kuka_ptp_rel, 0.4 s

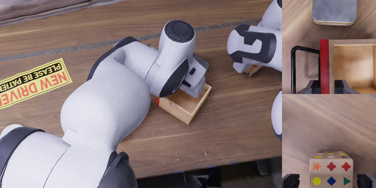R joints -14 39 -3 -108 4 145 -3, 598 -433 59, -2 1 -100, 47 -88 -2, 77. L joints -28 43 -8 -96 9 138 49, 553 -143 86, 0 0 -100, -70 -71 0, 15. Camera 152 12 1018, 37 -6 -93, -16 -99 0

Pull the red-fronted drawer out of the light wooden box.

R: PTP_REL {A1 -0.07, A2 0.25, A3 0.03, A4 0.05, A5 0.00, A6 0.20, A7 -0.04}
L: PTP_REL {A1 0.27, A2 0.15, A3 -0.29, A4 0.33, A5 -0.17, A6 -0.51, A7 0.72}
L: GRIP(36.8)
